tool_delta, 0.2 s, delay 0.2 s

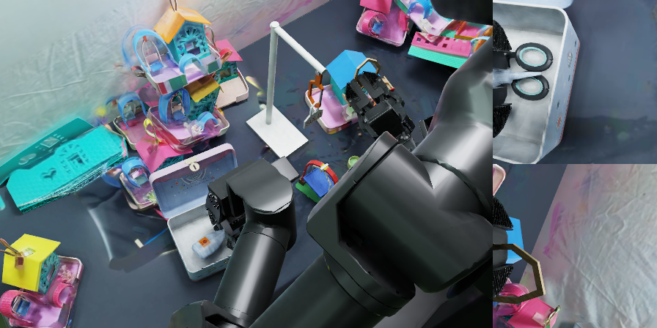R 239 944 692, -33 21 92, 78 -50 39, 6. L -44 1048 395, -13 99 6, 57 12 -82, 18. Camera 1084, 0 89 46, 100 0 0

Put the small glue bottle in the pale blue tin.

R500500500500500500494 L501498507501500500482
